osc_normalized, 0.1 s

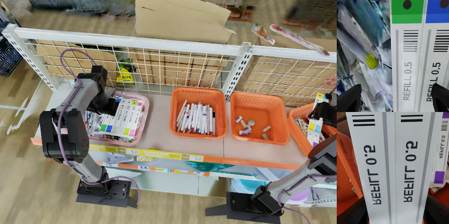R 337 -541 174, 23 4 -97, -29 -95 -11, 51. L 307 356 106, 3 7 -100, -7 -99 -8, 73. Camera -85 47 909, 47 3 -88, 10 -99 2

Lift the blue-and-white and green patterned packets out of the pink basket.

[0.002, -0.067, -0.021, -0.027, 0.030, -0.004, 0.00, 0.000, -0.003, -0.002, 0.000, -0.007, -0.007, -0.43]
